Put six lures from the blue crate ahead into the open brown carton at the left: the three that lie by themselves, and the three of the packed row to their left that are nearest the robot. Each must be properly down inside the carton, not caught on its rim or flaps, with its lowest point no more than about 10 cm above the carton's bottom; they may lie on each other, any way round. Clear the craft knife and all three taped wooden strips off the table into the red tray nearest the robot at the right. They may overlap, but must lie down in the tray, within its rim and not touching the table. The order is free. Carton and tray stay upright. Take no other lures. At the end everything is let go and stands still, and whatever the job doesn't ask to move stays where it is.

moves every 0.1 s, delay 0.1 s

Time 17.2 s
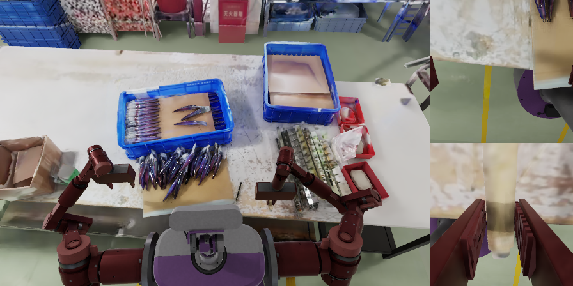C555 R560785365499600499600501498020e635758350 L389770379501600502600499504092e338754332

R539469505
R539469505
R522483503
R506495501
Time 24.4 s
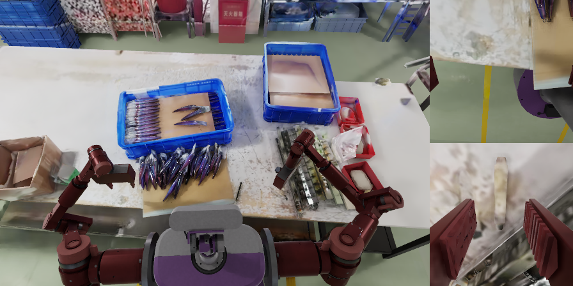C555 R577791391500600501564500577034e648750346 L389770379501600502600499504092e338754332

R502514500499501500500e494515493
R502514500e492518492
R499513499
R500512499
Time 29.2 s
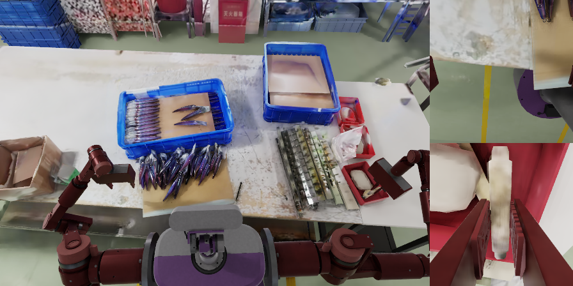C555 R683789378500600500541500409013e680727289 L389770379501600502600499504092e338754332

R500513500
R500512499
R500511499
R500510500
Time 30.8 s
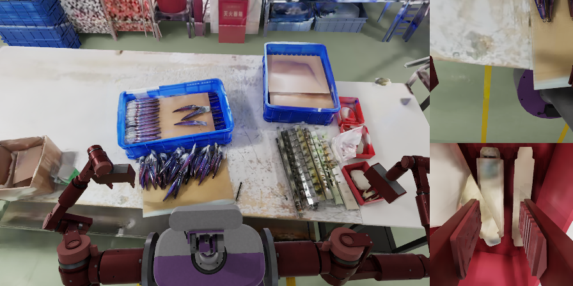C555 R683797378500600499541499409027e680727288 L389770379501600502600499504092e338754332

R500473500
R483469502501492500500
R466467504501484500500
R460467504500481500500
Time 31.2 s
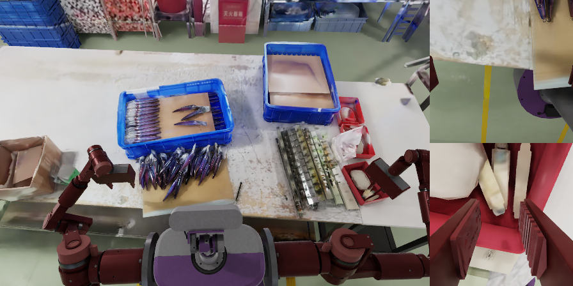C555 R678785378500600500548500412027e680727290 L389770379501600502600499504092e338754332

R461469504500482500500
R460468505500482500500e494512523
R461468504500482500500e492516528
R457467504501481501500
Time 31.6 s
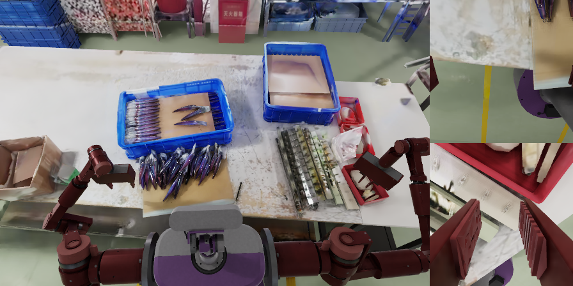C555 R661770380501600501570500428027e678729298 L389770379501600502600499504092e338754332

R458469503500481501500
R477481503500489500500
R495495502
hold
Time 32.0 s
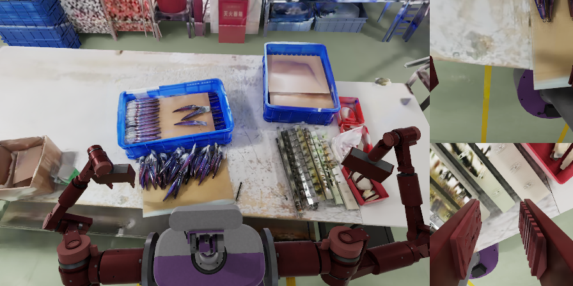C555 R648761381500600501583501445027e675733309 L389770379501600502600499504092e338754332

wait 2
R495503503e499502503
R482510511499499501500e495507514
R463518521499498503500e488514529
R443525529498497503500e481519543
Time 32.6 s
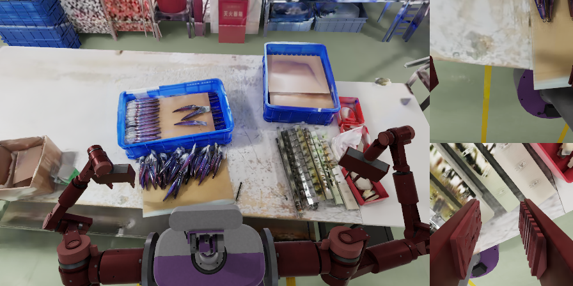C555 R643764383499600499584501445027e673735313 L389770379501600502600499504092e338754332

R427529532497496502500e473521553
R411530533498494502500e463523561
R398529529499493502500e454523564
R389526521499492501500e445520564
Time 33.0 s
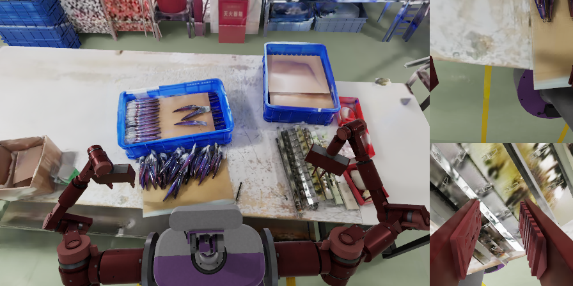C555 R610777395496600495586501450027e659743335 L389770379501600502600499504092e338754332

R384523512499491500500e438516562
R388518502500491499500e434512555
R391514493502491499500e431508548
R400511485503492498500e434504539
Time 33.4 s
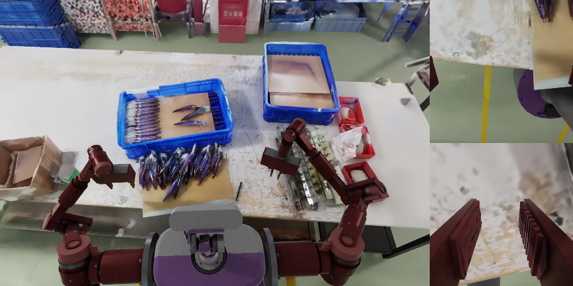C555 R568785398497600494591500458027e636750356 L389770379501600502600499504092e338754332

R414508481503492498500e439501531
R431505480503493499500e448500522
R450503483503495499500e461499514
R471501489502497499500e476499508
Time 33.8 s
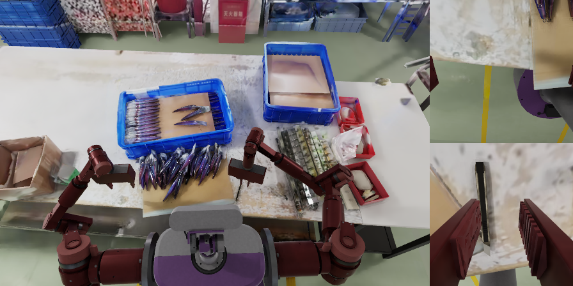C555 R529789388500600499595500469027e610751369 L389770379501600502600499504092e338754332

R489500496e491500503
R498500499
hold
hold
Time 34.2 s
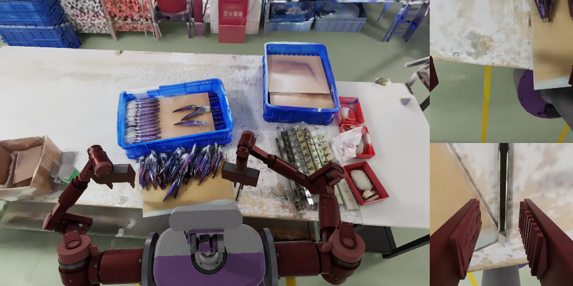C555 R524789386500600500596500471027e604751370 L389770379501600502600499504092e338754332

hold
R501505502
R502511504
R502512505e496519488
R502512504e493524485
R503513503499501501500
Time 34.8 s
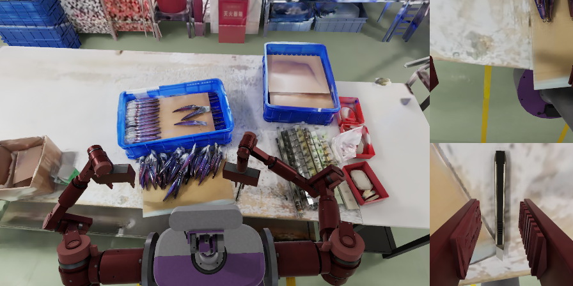C555 R525793389501600501596499470027e605754368 L389770379501600502600499504092e338754332

R503513503
R501511502
R500511501e493515489
R500511500e491517488
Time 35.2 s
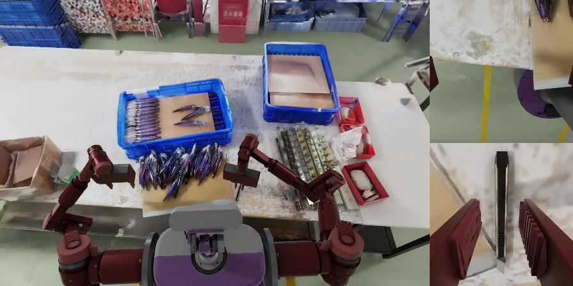C555 R526798390500600500595500470027e604759365 L389770379501600502600499504092e338754332

R500511499
R500508500
R500505500
R500504500e495508494
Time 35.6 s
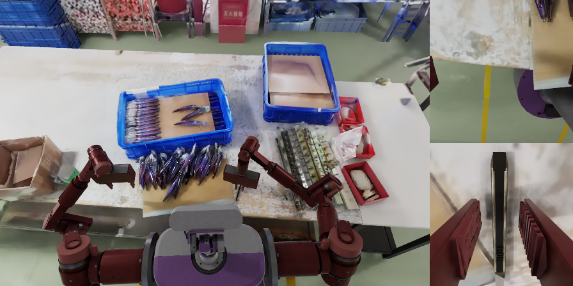C555 R526802390500600500595500470027e603763361 L389770379501600502600499504092e338754332

R500505500e494510493
R499503499500500500474
R500501499500500500474
R500500500500500500490
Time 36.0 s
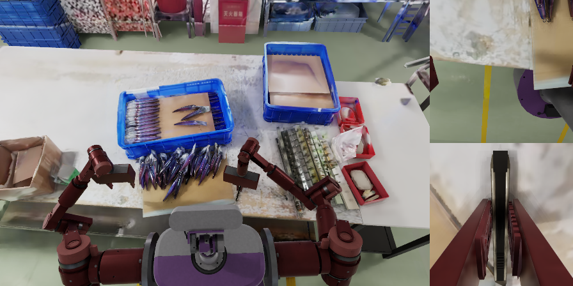C555 R526804390500600500595500470011e602766360 L389770379501600502600499504092e338754332

R500500500500500500491
R500500500500500500491
R500493500
R500486500
R500474500
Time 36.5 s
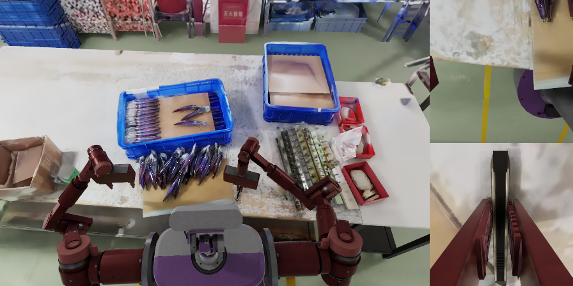C555 R526802389500600500595500470011e602765360 L389770379501600502600499504092e338754332

R500463501
R516463501
R533467501
R540469501
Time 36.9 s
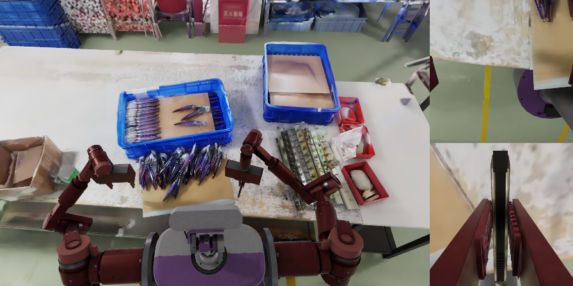C555 R530788389500600500596500470011e602760364 L389770379501600502600499504092e338754332

R539469501
R540469501
R539469501
R523482501
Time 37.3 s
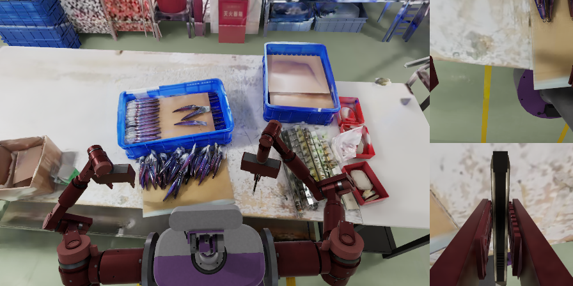C555 R545776390500600499595500470011e611756365 L389770379501600502600499504092e338754332

R506495501
hold
hold
R503501501e503499499
R512504506499499500490e511498497
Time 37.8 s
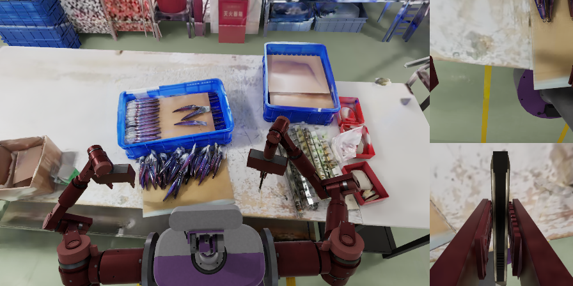C555 R551771391500600500595500469011e615754365 L389770379501600502600499504092e338754332

R524507512498498499490e521496493
R537511517498499499490e531494489
R549513521498499499490e539492484
R561515522497499500490e545489479
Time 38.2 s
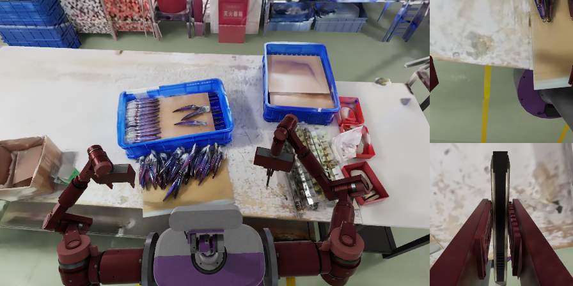C555 R562775397501600497596499473011e625752361 L389770379501600502600499504092e338754332

R573516522497500500490e550487473
R583515519e551485467
R589514515499500501490e549484462
R598513509e548483457
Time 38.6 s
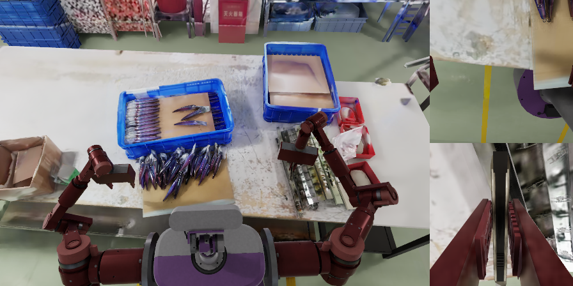C555 R594782407500600494597498475011e646746350 L389770379501600502600499504092e338754332

R603511502500503501490e545482453
R604508494501503501490e541481450
R602506486502503500490e535482449
R597504480503503499490e529484450
